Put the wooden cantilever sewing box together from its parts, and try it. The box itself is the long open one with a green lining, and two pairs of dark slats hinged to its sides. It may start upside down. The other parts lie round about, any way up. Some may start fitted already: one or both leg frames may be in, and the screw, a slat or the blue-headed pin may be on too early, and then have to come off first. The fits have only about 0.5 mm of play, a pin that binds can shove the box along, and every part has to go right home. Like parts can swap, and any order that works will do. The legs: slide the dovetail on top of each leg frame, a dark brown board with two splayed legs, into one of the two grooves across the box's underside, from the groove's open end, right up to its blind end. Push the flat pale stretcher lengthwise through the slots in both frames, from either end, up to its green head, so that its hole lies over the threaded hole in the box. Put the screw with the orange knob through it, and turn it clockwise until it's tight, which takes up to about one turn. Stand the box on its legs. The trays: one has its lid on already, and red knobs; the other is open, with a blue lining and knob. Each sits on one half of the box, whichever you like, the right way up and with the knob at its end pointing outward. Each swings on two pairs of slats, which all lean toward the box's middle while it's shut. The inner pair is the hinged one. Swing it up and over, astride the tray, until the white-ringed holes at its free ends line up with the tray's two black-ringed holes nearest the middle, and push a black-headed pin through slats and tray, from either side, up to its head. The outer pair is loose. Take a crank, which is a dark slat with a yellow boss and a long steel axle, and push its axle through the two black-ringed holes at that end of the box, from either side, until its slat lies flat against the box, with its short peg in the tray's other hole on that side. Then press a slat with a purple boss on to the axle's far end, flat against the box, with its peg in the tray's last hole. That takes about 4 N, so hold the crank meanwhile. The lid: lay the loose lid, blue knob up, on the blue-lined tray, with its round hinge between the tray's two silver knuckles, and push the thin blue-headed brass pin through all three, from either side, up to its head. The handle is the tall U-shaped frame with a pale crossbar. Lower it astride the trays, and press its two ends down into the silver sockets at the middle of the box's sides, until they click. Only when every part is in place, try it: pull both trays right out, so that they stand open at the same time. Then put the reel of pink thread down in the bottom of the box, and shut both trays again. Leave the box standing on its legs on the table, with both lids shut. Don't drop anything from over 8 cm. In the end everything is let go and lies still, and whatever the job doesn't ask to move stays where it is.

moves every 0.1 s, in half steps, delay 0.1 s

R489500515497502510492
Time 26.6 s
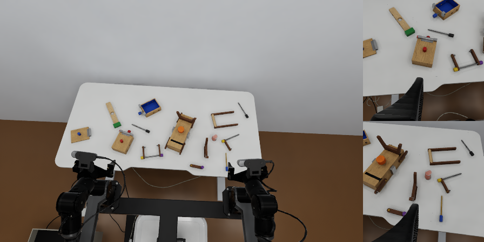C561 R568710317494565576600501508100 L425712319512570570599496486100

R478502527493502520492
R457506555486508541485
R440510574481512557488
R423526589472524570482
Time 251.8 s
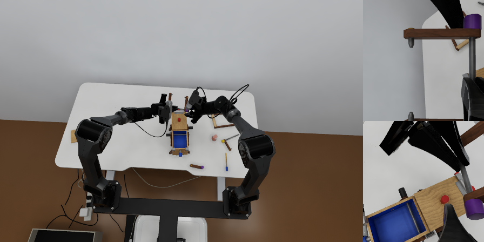C561 R514725385437573526539500592037 L500728394578551538490569428006

R502500508
R502500506
hold
hold
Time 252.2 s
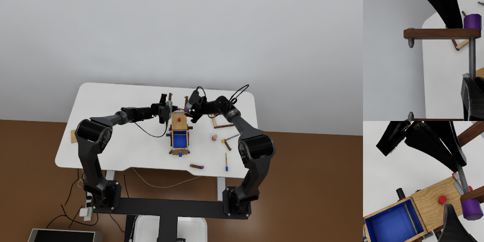C561 R514725386438573528540499592037 L500728394578551538490569428006

hold
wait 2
R500500500500502502495
R500500500500502502495
R502502498500500500493
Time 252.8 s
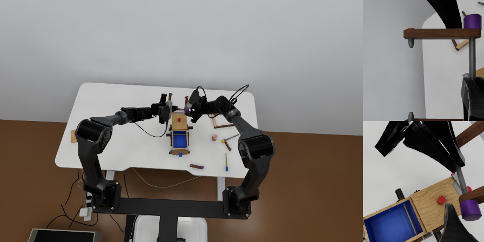C561 R514724387438573528540499592034 L500728394578551538490569428006

R502504496500500500493
R502504496500500500493
R502502498500500500493
R502498500500500500493
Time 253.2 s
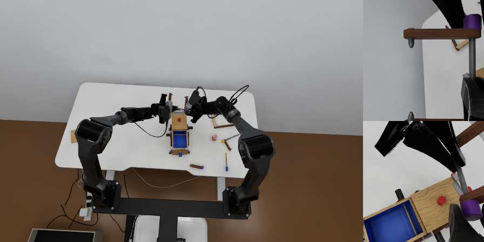C561 R514725386438573528540499592025 L500728394578551538490569428006

R500498500500500500493
R500498498500500500493
R500498498498500500493
R500498498498500500493
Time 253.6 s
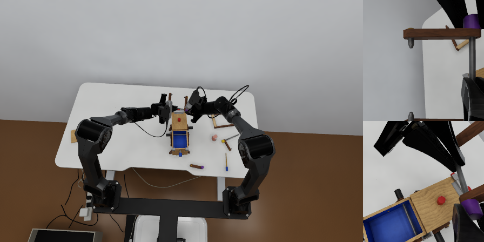C561 R514725387438573529540499591018 L500728394578550538491569428006

R500498498500500500493
R500498500500500500495
R500498500500500500507
hold
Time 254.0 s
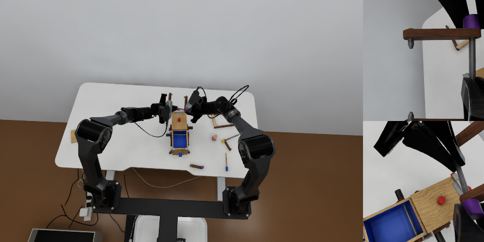C561 R514725387438573529541499591017 L500728394578550538491569428006

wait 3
R506498498
R510496495
R514494491
R515494489
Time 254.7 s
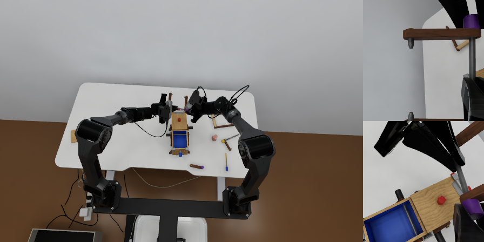C561 R515724386438573529541499591017 L500728394578550538491569428006

R519496489 L496504500
R520496491 L494504502
R522496491 L492506504
R524494493 L490506507
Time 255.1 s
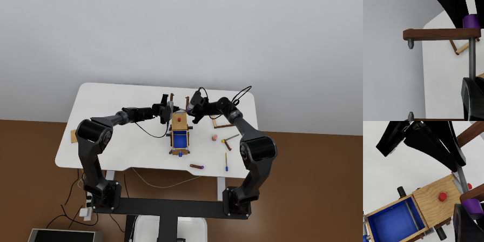C561 R516724385438573528541500591017 L502727392579549536490569428005

R526496493 L488508507
R528496492 L486508509500496504496
R528494494 L488508509500496504496
R520496491 L502502498
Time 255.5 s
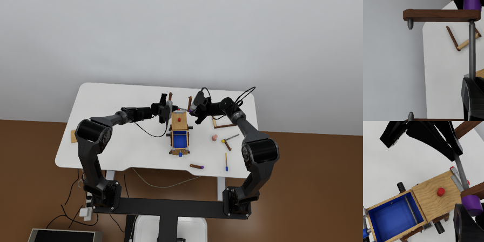C561 R519722384438573529541499591016 L500728394577551539490569429006

R517500489 L511498489
R517500489 L513496487
R518500491 L513498487
R512502493 L511498489
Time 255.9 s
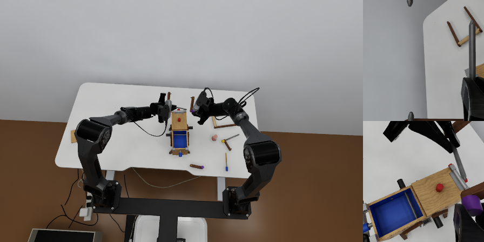C561 R522721383438573529541499591016 L499728395576551539491569428006

R508504496 L508496492
R504506496 L504498496
R504504496
R502504496
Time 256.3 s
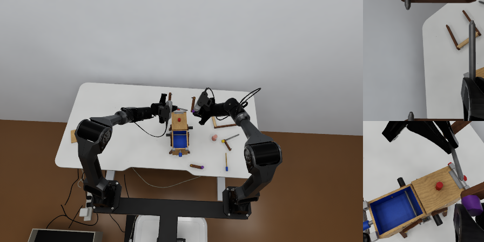C561 R523721383438573529541498591016 L500728394577550538490569429006

R502504496
R502504498
hold
hold
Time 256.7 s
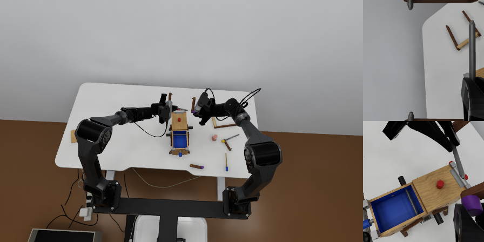C561 R523722382438573528540499592016 L500728394578550538490569429006

hold
hold
R504512494494506498490 L500500498492492498496
R509524487488514495490 L500502494484484495496
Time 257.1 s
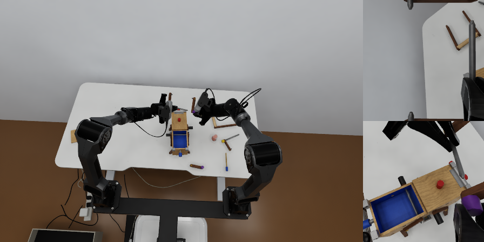C561 R523722382438573528540499591016 L500728394578550538490569428006

R517544475475530491490 L497502488469468490496
R524562467467542486490 L493500488459454486496
R532580458459556482490 L489500485449440481496
R537590454453564479490 L487500483441432477496
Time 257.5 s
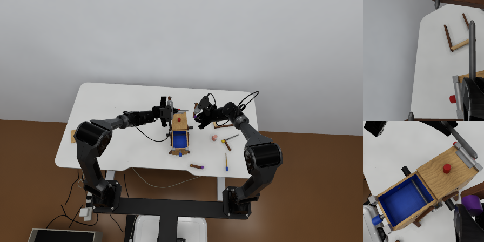C561 R526729377445580526554511583016 L501729390574553541506557418006

R541596452451568479490 L485502481434428474496
R541598452449570477490 L485502479432426470496
R543604449449570477490 L485504477432428468496
R541604448447570477490 L485506475432430468496
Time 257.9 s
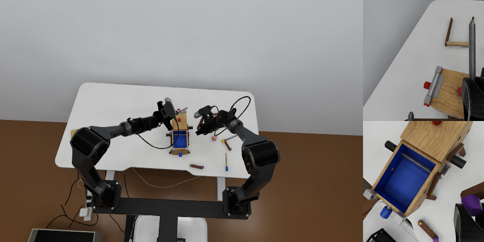C561 R532743367463591517582524552016 L500730385565559549544523413006

R541602446449570477490 L487506475432430466496
R539602446449568477490 L489504475432432466496
R539602440447566477490 L491498476434434464496
R539602438445566477490 L495490478434434464496
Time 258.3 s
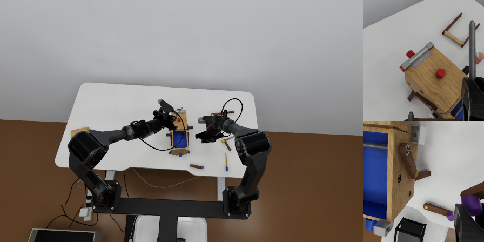C561 R538762357479598497598521503016 L499733379555568548578479440006

R539600438445566477490 L497490478434434462496
R541598442445568479490 L499492476432434462496
R537598450451562481490 L499492474432436464496
R531598454455558483490 L499492474432438464496
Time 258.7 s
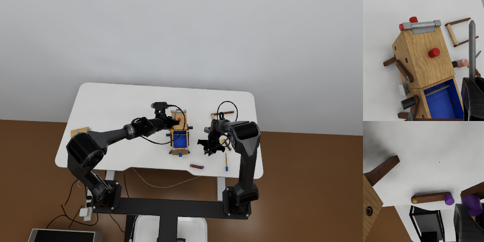C561 R544776347485596476595507468016 L499733375552574543585451480006

R518584471471538488490 L499492474432438464496
R509570487483522491490 L497492476430438464496
R502552500496510496490 L495492478430438464496
R500544508 L495492478428440466496
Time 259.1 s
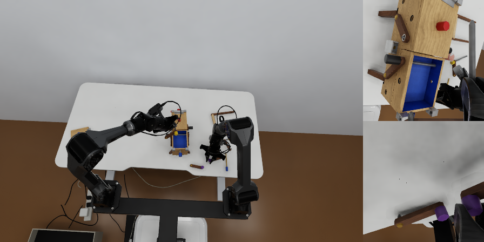C561 R547789341485591462587493450016 L499732370553578533572438530006

R500528508 L497496478426442466496
R502518508 L499498476424442466496
R502510508 L499502474422444468496
R502508508 L501502474420444469496
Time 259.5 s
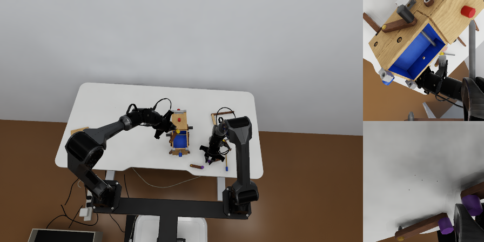C561 R547792342485591462585493448016 L499731366559578520539450577006

R502508506 L501500474420446469496
R502508506 L503498474420448469496
R502508506 L501498476424454470496
R502504504 L501500474428458472496
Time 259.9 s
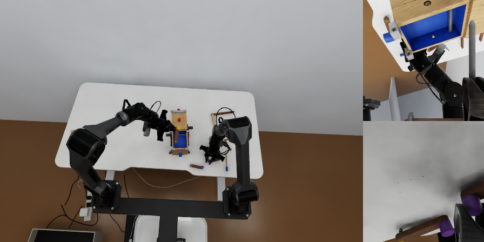C561 R547793342485592463585493448016 L499731364568573510505482598006

L501502476441468479496
L501502478453476485496
L499500482469488490496
L499500486482496493496
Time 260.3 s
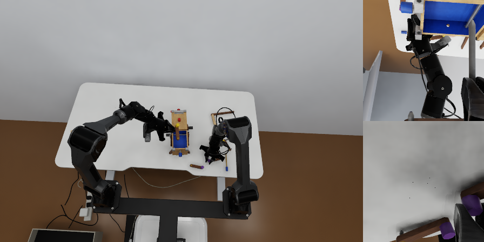C561 R547793343485592463585493448016 L499731363573568505489504599006

L499500488488500497496
L497502488490502499496
L497502488490502499496
L497502488492502498496
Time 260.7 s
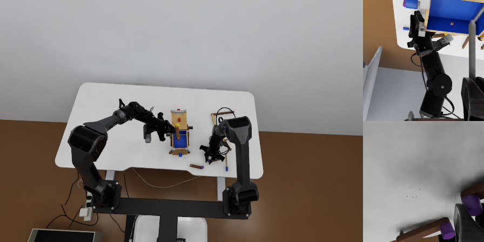C561 R547793343485592463585493448016 L499731363574568504487508599006

L498500492494502498496
L500500496
hold
hold
